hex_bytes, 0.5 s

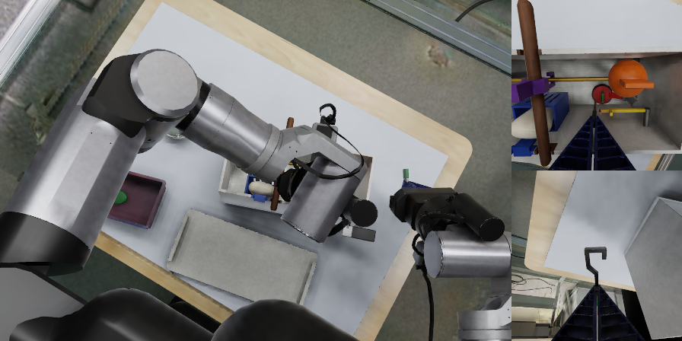R 287 1024 178, -6 90 44, -100 -6 -3, 4. L 100 987 161, 4 98 21, 98 0 -19, 5. Camera 1125, 0 98 20, 100 0 0

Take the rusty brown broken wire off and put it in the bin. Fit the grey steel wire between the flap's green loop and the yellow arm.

79E8E26CE6B779066EFFF88F7E65338087FB801FFF
